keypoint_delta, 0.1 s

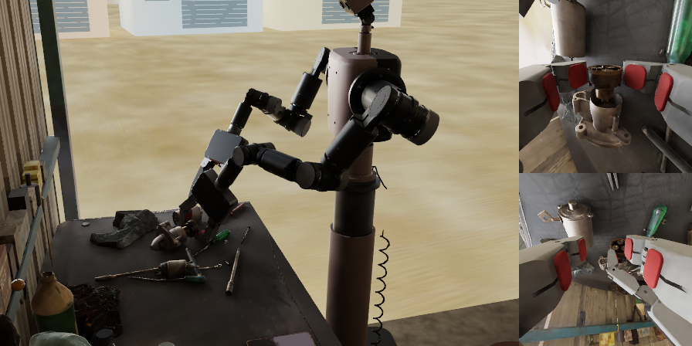R -205 754 1776, -42 82 -39, 69 1 -72, 72. L -232 825 1691, -43 79 45, 60 62 -51, 26. Base. Camera 856, 0 34 94, 100 0 0

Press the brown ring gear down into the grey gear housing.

R509517481490491489500490487 L494502494487486512515515488 B500500500
